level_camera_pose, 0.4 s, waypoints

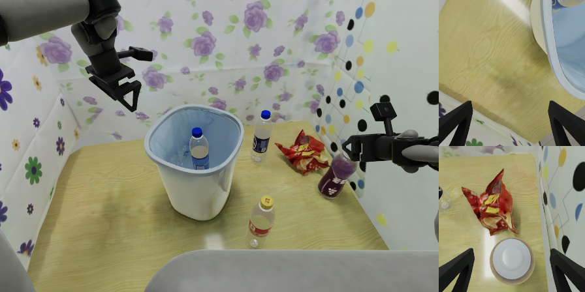R 398 442 431, -7 68 73, 100 0 10, 74. L -242 319 466, 4 100 6, 77 1 -64, 73. Base. Camera 686, 0 72 70, 100 0 0
R599611358493568573600500510074 L439580366504600506577501436073 B500500500

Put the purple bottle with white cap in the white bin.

R599615359493568573600500510071 L426576365502600504585500447077
